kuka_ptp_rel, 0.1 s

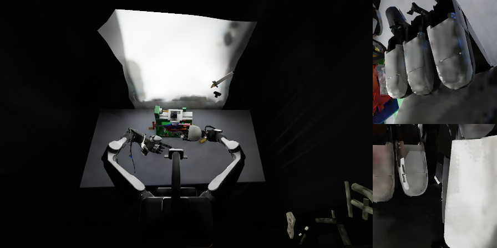R joints -48 -86 111 -51 94 -41, 426 -36 93, -29 64 -71, 1 -74 -67, 12, tips 40 92 67, 43 54 72, 26 76 4, 40 74 -8, 53 73 -26. L joints 46 -83 109 -88 72 32, 360 85 131, 18 -85 49, -12 -51 -85, 88, tips 30 -132 73, 32 -18 78, 20 -73 12, 33 -72 -2, 47 -71 -16. Camera -172 -18 1301, 51 -3 -86, -1 -100 2

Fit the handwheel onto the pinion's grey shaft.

R: PTP_REL {A1 0.55, A2 0.65, A3 -0.86, A4 -0.64, A5 -0.84, A6 0.20}
R: GRIP(0.0)
L: GRIP(94.0)
